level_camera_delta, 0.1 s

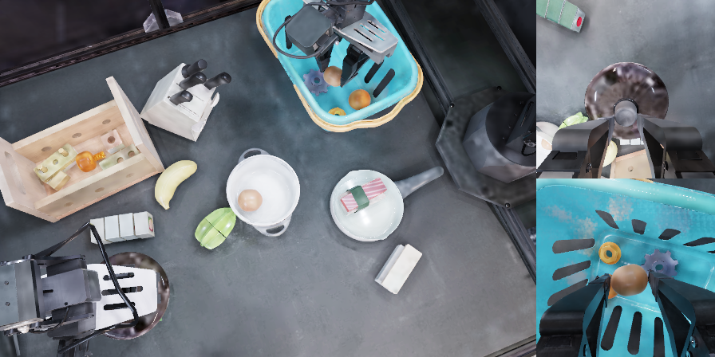R 113 615 354, -12 94 -31, -67 16 72, 35. L -187 566 12, 1 100 0, -99 1 -11, 26. Camera 704, 1 96 27, 100 -1 0

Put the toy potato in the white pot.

R502435510503503499465 L500500500500500500474
